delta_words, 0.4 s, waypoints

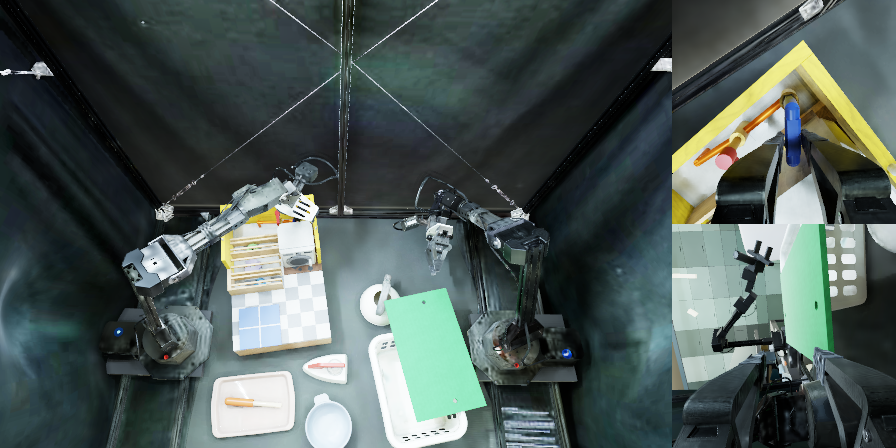R 276 1075 392, -24 13 -96, 2 99 13, 36. L -106 1050 550, 15 96 24, 87 -1 -50, 12. Camera 1244, 0 90 44, 100 0 0

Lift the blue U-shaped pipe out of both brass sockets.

R right 0 tipaway 0 close 1 L right 1 up 24 away 1 close 12
